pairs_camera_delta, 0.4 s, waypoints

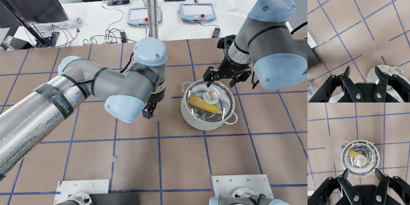R 265 -68 584, 5 42 90, 100 1 -5, 84. L 7 18 604, 4 43 90, 45 -82 37, 85. Camera 785, -5 -42 -91

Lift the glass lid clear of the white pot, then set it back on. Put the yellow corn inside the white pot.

R: position x=+0 y=-1 z=-2 rotation rx=+0.2 ry=+0.0 rz=+0.0 grip=+1 | L: position x=+0 y=+0 z=+0
